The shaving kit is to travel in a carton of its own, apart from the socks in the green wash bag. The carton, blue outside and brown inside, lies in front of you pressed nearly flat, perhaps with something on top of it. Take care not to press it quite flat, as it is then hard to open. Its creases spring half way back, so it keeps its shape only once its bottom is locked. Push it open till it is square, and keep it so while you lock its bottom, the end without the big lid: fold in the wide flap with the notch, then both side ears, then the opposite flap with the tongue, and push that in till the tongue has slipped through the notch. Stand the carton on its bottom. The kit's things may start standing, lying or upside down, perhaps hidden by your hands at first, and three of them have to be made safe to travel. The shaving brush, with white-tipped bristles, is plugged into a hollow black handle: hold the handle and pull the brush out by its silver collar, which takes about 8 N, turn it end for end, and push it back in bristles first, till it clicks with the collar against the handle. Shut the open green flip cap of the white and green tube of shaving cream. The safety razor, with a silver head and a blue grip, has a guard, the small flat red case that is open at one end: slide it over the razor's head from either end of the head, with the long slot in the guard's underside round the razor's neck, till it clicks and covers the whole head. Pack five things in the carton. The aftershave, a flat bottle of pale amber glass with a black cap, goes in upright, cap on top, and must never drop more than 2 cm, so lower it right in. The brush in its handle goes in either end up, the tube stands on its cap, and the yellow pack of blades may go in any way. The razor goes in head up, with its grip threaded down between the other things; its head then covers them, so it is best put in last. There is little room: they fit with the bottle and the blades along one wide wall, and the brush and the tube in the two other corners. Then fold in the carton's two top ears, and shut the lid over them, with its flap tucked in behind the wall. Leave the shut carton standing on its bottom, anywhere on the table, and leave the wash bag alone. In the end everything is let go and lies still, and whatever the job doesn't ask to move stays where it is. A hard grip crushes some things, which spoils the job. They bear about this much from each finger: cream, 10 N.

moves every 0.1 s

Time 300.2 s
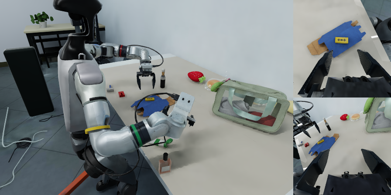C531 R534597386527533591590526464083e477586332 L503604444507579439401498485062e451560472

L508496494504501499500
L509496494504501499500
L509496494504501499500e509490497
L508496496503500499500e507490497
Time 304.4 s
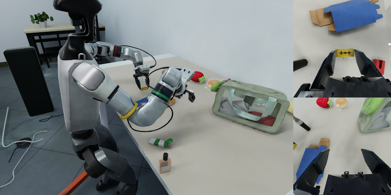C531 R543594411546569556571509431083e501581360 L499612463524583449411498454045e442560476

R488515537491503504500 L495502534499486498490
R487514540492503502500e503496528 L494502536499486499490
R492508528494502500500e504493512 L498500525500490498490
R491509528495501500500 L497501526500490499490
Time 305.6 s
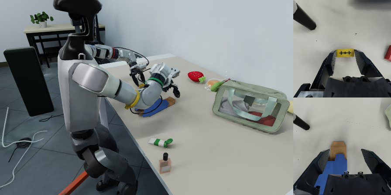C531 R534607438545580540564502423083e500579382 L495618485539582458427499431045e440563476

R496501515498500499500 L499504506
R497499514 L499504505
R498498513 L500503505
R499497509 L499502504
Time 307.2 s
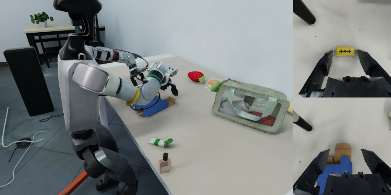C531 R533607443547580538564499423083e499577386 L495622486540582459429500429060e441566475

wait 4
R501506503 L500496500
R503512506 L500493500
R504518507 L500490500
R505518507 L501489499
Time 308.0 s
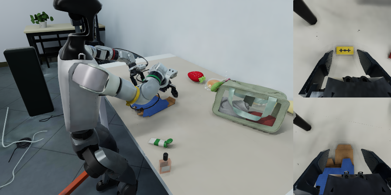C531 R533611445546580539565500424083e498577387 L494619487540582460430500429060e440564475

R505518506 L502488499
R506518505 L502488499
R505519503 L501488499
R504519502 L501488499
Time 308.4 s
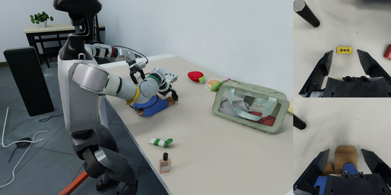C531 R534617447546580539565500424083e498577388 L494616487540582460430500429060e439562476

R503512501 L502491499
R501507500 L503495498
R501503499499501500463 L502497499
R500502499500501501463 L502497499
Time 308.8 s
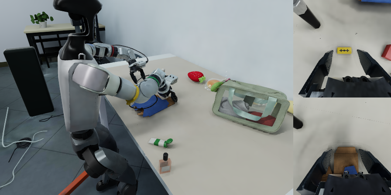C531 R535620447547580539564499423061e497577389 L494615487540582460430499429060e439561476

R500502499499501501476 L502497500
R501500499500500500493 L502498500
R501501499500500500493 L502498500
R500500500500500500493
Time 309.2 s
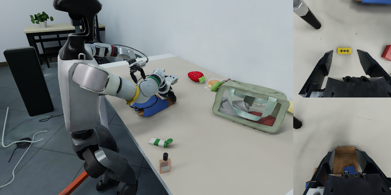C531 R535620447547580538564499423053e497577389 L495614487540582459430500429060e439561476

R493501506500492500490
R488500512500485500490
R483500516499479500504
R481500516499477500500
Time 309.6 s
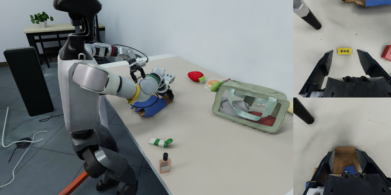C531 R531619452539580547577501436053e498576389 L495614487541582459430500429060e439561476

R481501513499478499490
R481501512499478499490
R479500511499477499504
R478500511499477500500
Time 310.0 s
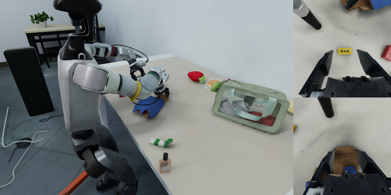C531 R524619456525580555591500458053e499573390 L495614487541582459430500429060e439561476

R479501508499477500490
R479500508499478500490
R479500506500478499504
R477500505500478499500
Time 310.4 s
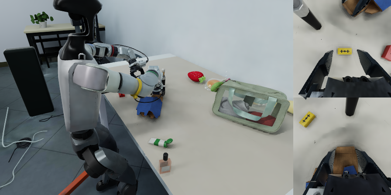C531 R516620459510580559599500484053e499571391 L495614486541582459429500429060e439561476

R477500503500477500490
R476500502500477500490
R478500500500478500504
R477500499500478500500
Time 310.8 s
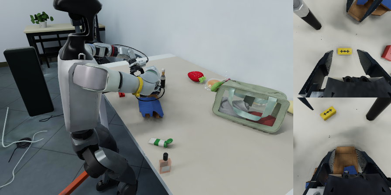C531 R508620460493580560599500511053e500570390 L495614486541582459429500429060e439561476

R477500497500478500490
R478500496500478500490
R479500494500478500504
R478500494500478500500
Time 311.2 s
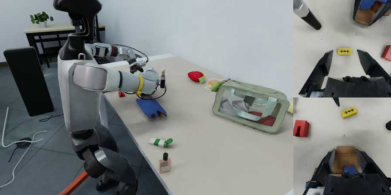C531 R500620459478580556593500537053e501569390 L495614486541582459429500429060e439561476

R487500495500486500490
R494500498500493501490
R500499499500499501530
R501499500500500501530
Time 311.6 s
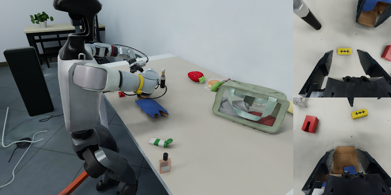C531 R496620458472580553589500546069e501569390 L495614486541582459429500429060e439561476

R502499500500501500521
R503499500
R503499501
R502499501
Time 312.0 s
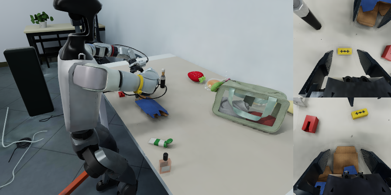C531 R497620458472580553589501546081e501568389 L495614486541582459429500429060e439561476

R502499501
R500484498499500499500 L502500489498503499486
R501470495498500498500 L504499478495505497486
R498466494 L504499475494506496492
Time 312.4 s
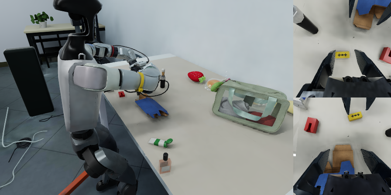C531 R499614457475582552589498546081e503565389 L496614482540580455426498432048e438561476

R495472484493501495500 L505498471493506495500
R496477473488502490500 L507497467492507494500
R497486477490501492500e504488495 L505497475494505495500
R497495474489501492500e502494496 L506497474494505494500
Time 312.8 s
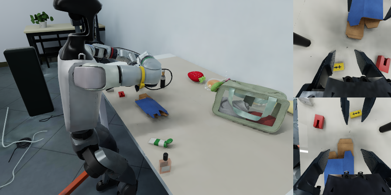C531 R498606450484588544589494545081e505558387 L497614472540575447422497438047e437562476

R500498471488502489500 L507497468493507494500
R502498477490502490500 L505497475494505495500
R501499478490501492500 L505497475493505495500
R500501478490501492500 L505498477494505495500
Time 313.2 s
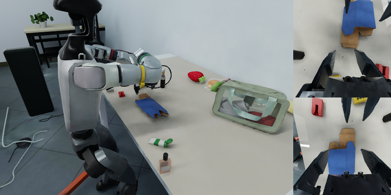C531 R499605442496594533589488545081e506556386 L499614464540569439418498443047e437564476

R500501476490501491500 L505497475494505495500
R500502483493502494500 L504497483496503497500
R499500487495501496500 L503497485496503497500
R499500488495501496500e500492501 L503498486496503497500
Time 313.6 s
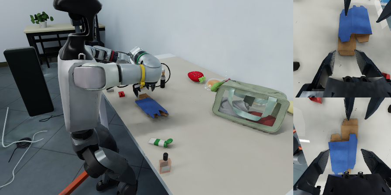C531 R499605437505597525588484545081e506555387 L500614458539565435415498448047e438565476

R499501488494500496500e500490501 L503498485496503497500
R499502488494501497500 L503498488496502498500
R499504488495501498500 L503498489496502498500
R499503489496501498500 L502498489496502498500
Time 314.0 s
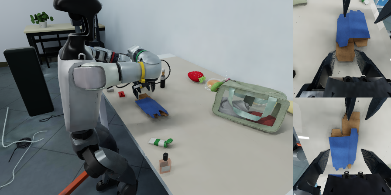C531 R500605433510597520587482545081e505553387 L501613454538562431413498450047e438566475

R498502490496500498500e500493500 L502498490497501498500
R499502491496501498500e499491501 L502498491497501498500
R498503493497501500500 L502498493498501498500
R498504496 L501499496
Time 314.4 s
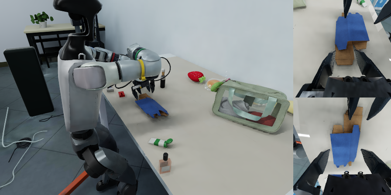C531 R499605431513598517587481546081e505551388 L501613452538560430412499452047e439567475

R499502498 L500499498
R500502499 L500499498
R500502499 L500499498
R500502499
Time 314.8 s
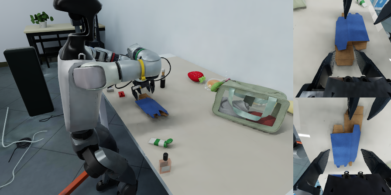C531 R499606431512598517587481546081e505551388 L501613451538560429412499452047e439567475

hold
hold
hold
hold
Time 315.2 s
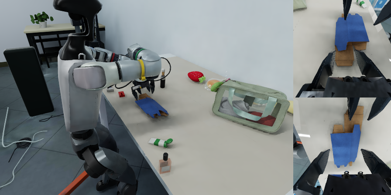C531 R499606431512598517587481546081e505551388 L501613451538559429412499452047e439568475

hold
R499509500 L502512499
R498518500500499500500 L504524498
R499521501 L504528500
R500519503e499501502 L500525502
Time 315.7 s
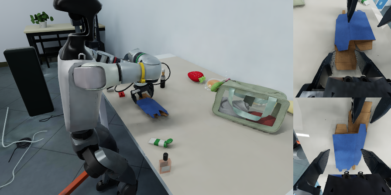C531 R498612430511598516587483546081e505554388 L503619450539558428413499451047e441571473

R502515503e499497503 L498521503
R499515501 L498521501
R505507504 L498515501
R512499507 L497513501
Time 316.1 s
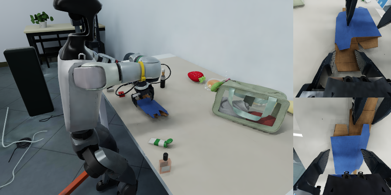C531 R499616431510598516587484546081e505553388 L504621450540556427412502453047e442574472

R517491509499498500500 L495512502502499504500
R517486510 L495512502502499504500
R519486511498499503500 L495512502502499504500
R521488512497500505500 L494512501501499505500
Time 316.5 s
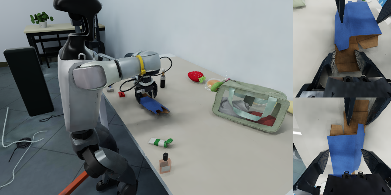C531 R502612433504599512588491547082e504549390 L504621450541556428412503452047e443574471

R525493513496500506500 L494512501501499505500
R527497514497499506500 L493512500501500505500
R524505511498499503500 L493512500501500505500
R520510508 L492512500501500505500
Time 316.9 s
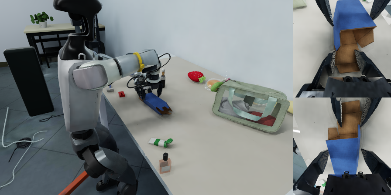C531 R507613437493599508588503548082e501548394 L505621450542555428413503452047e443574471

R514510503500500497500 L493511499501500505500
R511510500500501496500 L493511499501500505500
R508509500500500496500 L493511500502500505500
R507510500500500497500 L493511500502500505500
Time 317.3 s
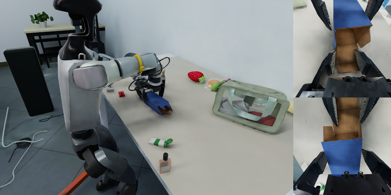C531 R509617437494599508588502547082e501551395 L505621450542556428413503451047e443574471

R505509501 L493511500502500505500
R504507501500499497500 L493511500501501505500
R501504500500498497460 L493511500501501504500
R498502500500498498460 L493511499501501504500
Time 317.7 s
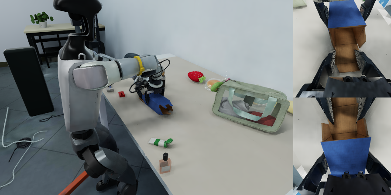C531 R511618437496600509589500546070e501553395 L505621450541555428412503452047e443574471

R495501498499498499460 L493511499502500505500
R493501497499499500460 L493511499502500505500
R494501497499499500460 L493512500502500505500
R494501498 L493511500501500504500
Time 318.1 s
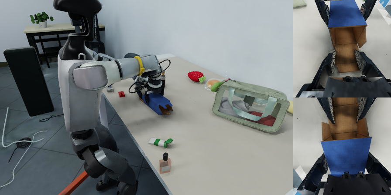C531 R511618437498600510588497547069e502552394 L505621450542556428413502451047e443574471

R494501498 L493511500501500504500
R495501498 L493511499501501504500
R495501499 L493511499501501505500
R495501499 L493511499501500505500
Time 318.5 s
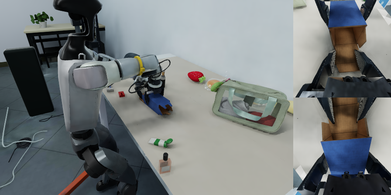C531 R511618437498600509589497546069e502552394 L505621450541556428412503452047e443574471

R495501499 L493511499501500505500
R495501499 L493511499501500504500
R496501500 L493511500502500504500
R497501500 L493511500502500504500
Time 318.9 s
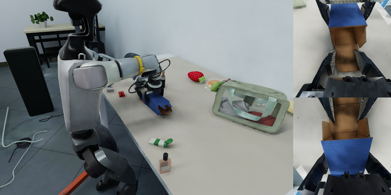C531 R510618436498600508589498546069e501552394 L504621450541556428412503452047e443574471

R497500501 L493512500502500505500
R498500501 L493511501501500505500
R498500501 L493511501501500505500
R498500501 L494511500501500504500
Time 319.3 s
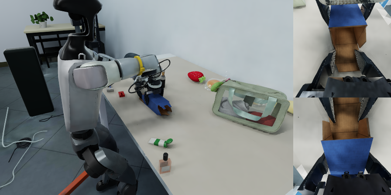C531 R510619436498600508589498546068e501552394 L504621450541556428412502452047e443574471

L494511500501500504500
L494511500501500504500
L494511500501500505500
L494511500501500505500
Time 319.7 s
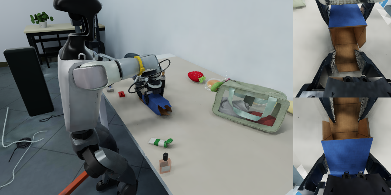C531 R510619436498600508589498546068e501552394 L504621450541556428412503452047e443574471

L494511500501499505500
L494511500502499504500
L494511500502499504500
L494511501502499504500
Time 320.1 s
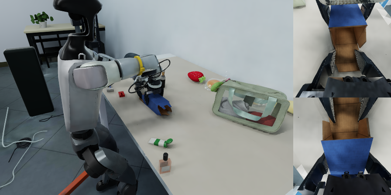C531 R510619436498600508589498546068e501552394 L504621450541556428412502452047e443574471

L494511501501500504500
L494511501501500504500
L489499508501500504500
L485487515501500505500
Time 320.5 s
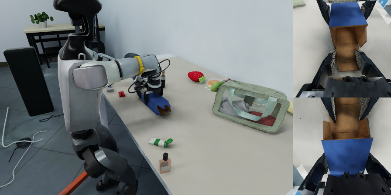C531 R508619437495600509588500548068e501552394 L503621452540558429413501452047e442573472

L483475520501500504500
R509500496499502497490 L492478511
R510500496499503496490 L494476513
R509501497499502497490 L491475519
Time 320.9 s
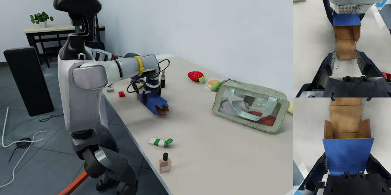C531 R507619437494599509587501549067e501552394 L497616458538560429413497451047e438568475

R508500497500502497490 L488470528
R507500498 L493477520
R504500498 L497484512
L498488508
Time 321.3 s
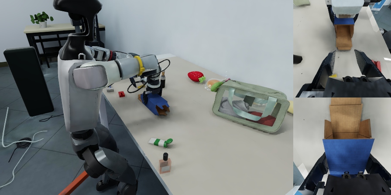C531 R508619437495600508588500548067e501552394 L494610464537559429413497452047e436566476

R502485500 L500490507
R502470500 L501492504
R499463501 L502494502
R500462505504503505490 L502495501
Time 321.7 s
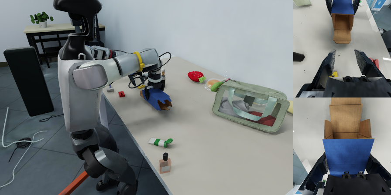C531 R510610436498600508588498547067e502547393 L494609466538559429413497451047e435565476

R505462507507508508490 L503496501
R506471507507507507490 L503496501
R509479509509509508490 L502496501
R512485510510511510490 L501498500
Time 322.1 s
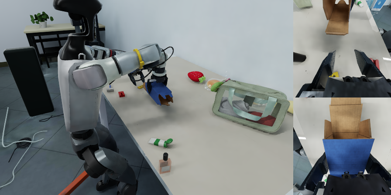C531 R514602437492598515593502536067e503543390 L494608466538559429413498451047e435565476

R517487512513515512490
R518489512514516512490
R517490511514516512490
R517489511514516512490
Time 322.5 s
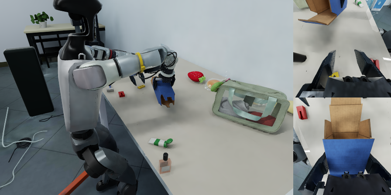C531 R520601439483594530598512518067e504546389 L494608466539559429413499452047e435565476

R516489511514516512490
R516488510514516511490
R513488510514515511490
R512488509515515512490
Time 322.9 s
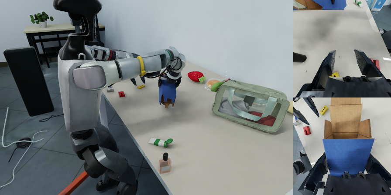C531 R526599441480586546597523500067e505550388 L494608466539559429413499452047e435565476

R512488508515516512490 L500501496499499499500
R511488507515516511490 L501501492498498498500
R509488507514516511490 L502503482495497496500
R507487506514516511490 L504505475493496495500
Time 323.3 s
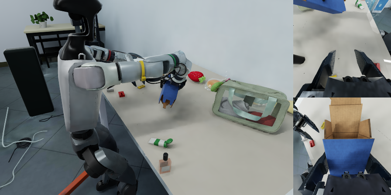C531 R531598441481576562592536483067e507552384 L494609462542555428414500449047e433565476

R505487507515515512490 L504505471492495494500
R504486507515515511490 L505503470492494494500
R503485508515514511490 L504500472492494494500
R502483507516514511490 L503499473492494494500
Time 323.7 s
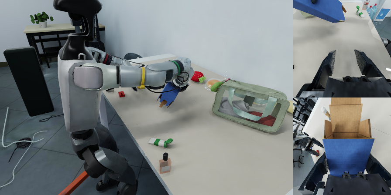C531 R534597440487565575581550471067e509556377 L496610453551546427418500443047e429567476

R501483508516514511490 L502497475493493494500
R501481507516515511490 L502494476493493493500
R500479509517515510490e498524479 L501492477493493493500
R501477508518515510490e496528480 L500491478493493494500
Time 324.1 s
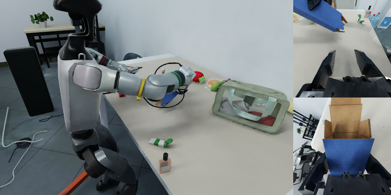C531 R535598439495554584566565462067e509563368 L496609446560536429424501436047e425568475

R501474507518515509490 L499489480494493494460
R502471506518515509490 L499488481494492494460
R501471504518516508490 L498487482494492494467
R500472503519516509490 L497486483494492495487
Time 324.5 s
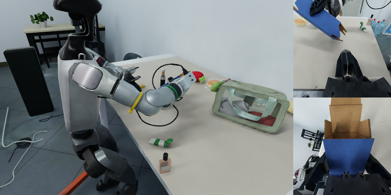C531 R535597439506542590550577460067e505574362 L496605441570528434431502428000e422567475

R499472502519516509490e480536491 L496485484494492495500
R500470501519517508490 L496484485494492495500
R501469497518517507490 L495484486495492495500
R502471494517518507490 L495483487496492495500
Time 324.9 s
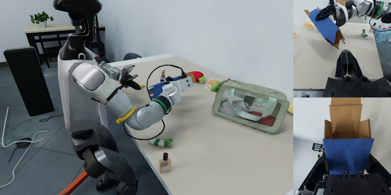C531 R533594438520530593531588465067e496587360 L496600438578521442440501420000e419566475

R498473493517517507490 L493482488496492495500
R497475492516518507490 L493482489495492495500
R496476492515516507490e467525511 L493482490496492495500
R495478493513514506490e469521516 L494484491496493496500
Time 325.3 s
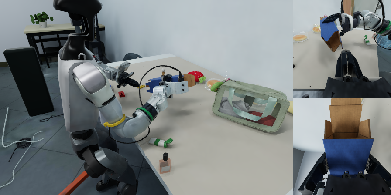C531 R531591436536519591512596475067e486596361 L494594436586514450450501414000e416564474

R497482492510512503490 L493487492497495497500
R499486493506508500490 L495492493498498498500
R498487496506506500490 L495493494498498498500
R496488497506506501490e483507514 L495493494498498499500
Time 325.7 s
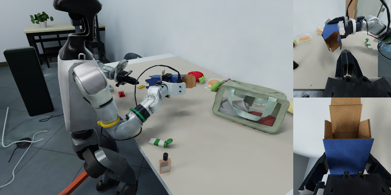C531 R531589433545516588505598480067e479600364 L494591436589511455455500411000e415563474

R494489497507507502490e478507517 L494492493497497499500
R495488496507507502490 L494492493498497498500
R496490495505506501490 L494493493498498498500
R496490498504503500490 L495496494
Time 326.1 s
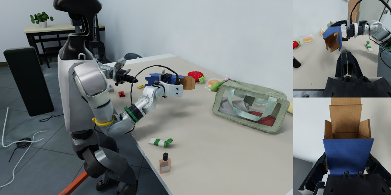C531 R530588432551514585499599485067e473602369 L493588436591509459459500409000e414562474

R496490500503501498490 L496498494
R496491502503500498490 L496500495
R496491502503500498490 L496500495
R496491502503499498490 L496501495
